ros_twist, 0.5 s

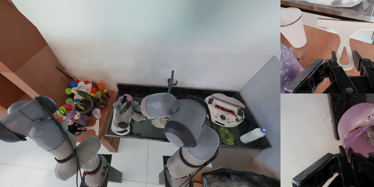R 481 118 238, 91 12 -40, -41 20 -89, 9. L 274 484 53, 32 -75 -58, -93 -35 -7, 35. Camera -126 -64 1058, 63 4 -78, 3 -100 -3

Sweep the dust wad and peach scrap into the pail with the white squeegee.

right_twist: {linear: {x: 0.007, y: 0.039, z: -0.017}, angular: {x: -0.29, y: -0.41, z: 0.32}}
right_gripper: {position: 0.000}
left_twist: {linear: {x: 0.000, y: 0.029, z: -0.021}, angular: {x: 0.01, y: 0.02, z: -0.02}}
left_gripper: {position: 0.000}
